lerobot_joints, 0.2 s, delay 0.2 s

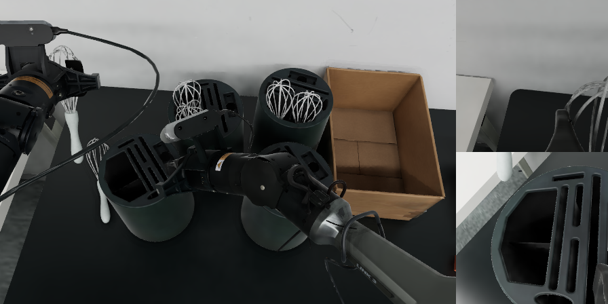R joints 48 118 -97 34 30 -15, 336 172 245, 27 72 -64, 70 -60 -38, 0. L joints 6 85 -69 23 24 -22, 442 363 347, 81 23 -55, 22 -97 -8, 45. Camera 86 44 800, 47 6 -88, 13 -99 0
{"right_j1.pos": 48.0, "right_j2.pos": 118.0, "right_j3.pos": -97.3, "right_j4.pos": 33.6, "right_j5.pos": 29.7, "right_j6.pos": -15.2, "right_grip.pos": 0, "left_j1.pos": 6.5, "left_j2.pos": 85.2, "left_j3.pos": -69.3, "left_j4.pos": 23.1, "left_j5.pos": 24.5, "left_j6.pos": -22.2, "left_grip.pos": 45}

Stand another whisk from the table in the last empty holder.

{"right_j1.pos": 48.0, "right_j2.pos": 118.0, "right_j3.pos": -97.3, "right_j4.pos": 33.6, "right_j5.pos": 29.7, "right_j6.pos": -15.2, "right_grip.pos": 0, "left_j1.pos": 1.5, "left_j2.pos": 62.7, "left_j3.pos": -49.9, "left_j4.pos": 28.0, "left_j5.pos": 3.1, "left_j6.pos": -24.4, "left_grip.pos": 40}
